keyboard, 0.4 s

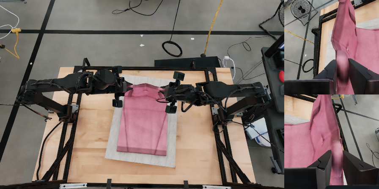R 91 710 342, -66 57 49, 21 -48 85, 12. L -56 715 361, 76 57 31, 0 48 -88, 12. Camera 1046, 0 91 41, 100 0 0

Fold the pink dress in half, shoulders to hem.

R> a8 f24 s86 i2 q2 x12 L> a9 f24 s85 i2 e2 x12
